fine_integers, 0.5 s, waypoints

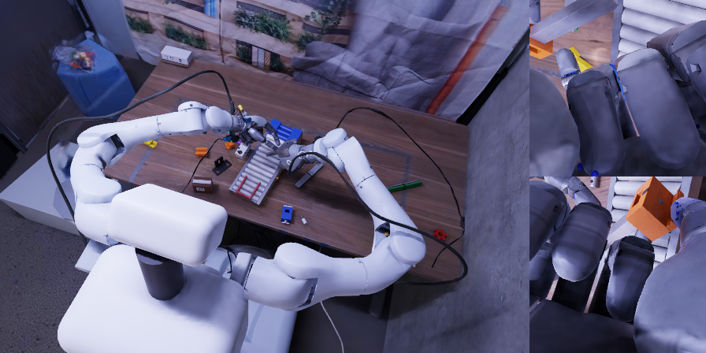R 540 -86 177, 79 21 -58, 40 -89 22, 21, tips -48 -149 238, -46 -179 239, -19 -135 144, 4 -133 146, 21 -137 140. L 526 -26 206, -34 -63 -70, 80 21 -57, 50, tips -86 136 218, -86 197 218, -35 142 114, -14 142 110, 7 145 107. Camera -170 -242 1221, 48 18 -86, 34 -94 0
53979,-8609,17660,26882,7417,14386,2098,-4776,-14894,23760,-4561,-17934,23852,-1890,-13546,14355,429,-13261,14629,2106,-13688,13971,52650,-2627,20582,15377,23940,-11875,5030,-8601,13581,21752,-8557,19709,21767,-3511,14178,11351,-1386,14168,10960,714,14505,10708

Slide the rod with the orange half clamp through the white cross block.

53951,-8587,17647,26898,7425,14383,0,-4772,-14890,23763,-4556,-17918,23847,-1885,-13538,14367,428,-13261,14628,2106,-13688,13971,55089,-4500,20057,15406,23925,-11871,5342,-8601,13582,21752,-8549,19691,21767,-3508,14172,11359,-1386,14167,10961,714,14505,10708
